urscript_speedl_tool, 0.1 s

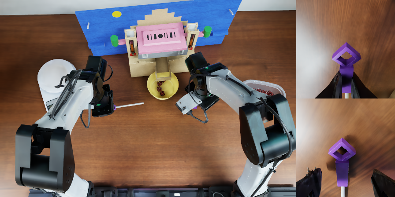R 187 874 319, 11 99 9, -62 -1 79, 57. L -150 830 272, 12 99 2, -16 0 99, 13. Camera 895, -1 94 35, 100 1 0

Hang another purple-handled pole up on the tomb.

speedl(in_tool([0.000, -0.002, 0.004, 0.00, 0.00, 0.00]), a=5) # right
rq_move(101) # right
speedl(in_tool([0.000, 0.000, 0.000, 0.00, 0.00, 0.00]), a=5) # left
rq_move(255) # left
